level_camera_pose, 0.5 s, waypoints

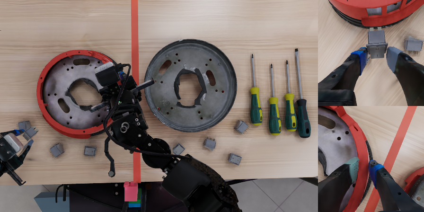R -81 737 77, -22 75 62, 91 -7 41, 13. L -303 723 -77, 40 81 44, 61 12 -78, 25. Camera 808, 4 100 0, 100 -4 0
R480684269478575562591493541013 L424681231540581544561512422025

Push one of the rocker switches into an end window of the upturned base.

R480686268480578560591492541000 L429685234548569555573503432000
